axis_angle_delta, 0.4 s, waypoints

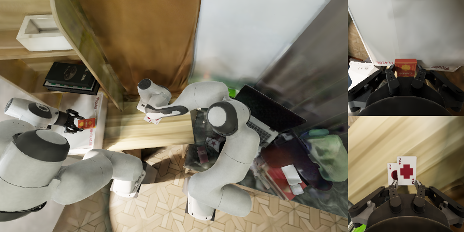R 403 213 49, -1 -1 -100, 26 97 -1, 52. L 168 564 168, 17 -39 -90, 91 41 0, 60. Camera -3 -39 1055, 37 9 -92, 25 -97 1

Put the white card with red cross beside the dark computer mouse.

right position: 0.1 -0.2 0.0; rotation: 0.96 0.24 0.13 0.4; gripper: 3.1
left position: 0.0 0.0 0.0; rotation: 0.00 -0.70 -0.71 0.2; gripper: 3.2
